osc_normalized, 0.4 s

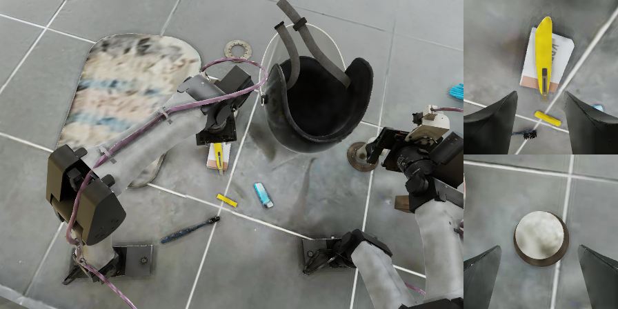R 265 -433 116, 76 -16 -62, -21 -98 -1, 83. L 305 25 104, 25 2 -97, 8 -100 0, 50. Camera 66 3 728, 30 -3 -95, -3 -100 2

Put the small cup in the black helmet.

[0.018, -0.008, -0.070, -0.004, -0.003, 0.000, -0.88, 0.000, -0.011, -0.084, -0.004, -0.004, 0.002, -0.15]
